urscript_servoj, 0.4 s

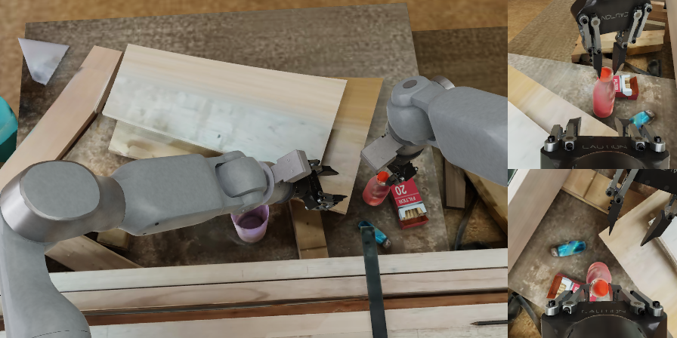R joints 48 60 -120 80 29 3 -46, 506 -253 135, -1 0 -100, 84 54 0, 27. L joints 154 78 -80 -78 -86 3 6, 501 -168 119, 18 -68 -71, -97 -24 -2, 50. Camera 111 25 1297, 35 -2 -94, -6 -100 0
servoj([0.8302, 1.0522, -2.0874, 1.3963, 0.5061, 0.0529, -0.7949]) # right
rq_move(187) # right
servoj([2.6792, 1.3685, -1.3958, -1.3576, -1.5044, 0.0516, 0.0969]) # left
rq_move(129) # left

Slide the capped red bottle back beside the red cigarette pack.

servoj([0.7368, 1.0986, -2.0153, 1.1432, 0.6034, 0.0560, -0.8957]) # right
rq_move(255) # right
servoj([2.5355, 1.2650, -1.3562, -1.3392, -1.3846, 0.1845, 0.3182]) # left
rq_move(148) # left
